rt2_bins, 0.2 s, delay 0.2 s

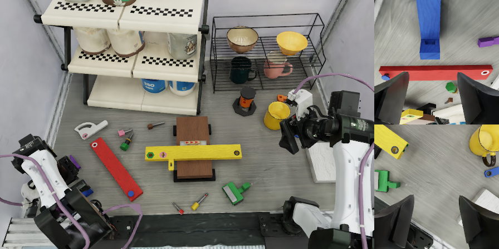R 212 -289 224, 55 39 -74, 57 -82 0, 66. L 136 381 96, 0 1 -100, 78 63 1, 70. Camera -193 21 953, 53 0 -85, -2 -100 -1

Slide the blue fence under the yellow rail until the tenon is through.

0 128 128 128 128 128 128 91 128 129 122 128 129 128 133
